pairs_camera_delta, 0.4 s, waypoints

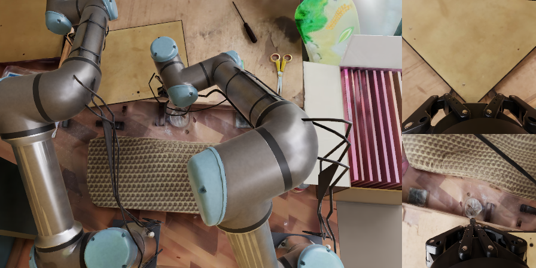R -88 -136 1061, 4 32 95, -99 16 -1, 0. L -453 -389 1179, 5 32 95, -59 77 -23, 88. Camera 976, -4 -32 -95

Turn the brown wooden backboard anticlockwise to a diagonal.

R: position x=+23 y=-28 z=+8 rotation rx=-0.4 ry=-1.8 rz=-5.5 grip=+1 | L: position x=-3 y=+13 z=-5 rotation rx=-0.2 ry=-2.0 rz=-5.9
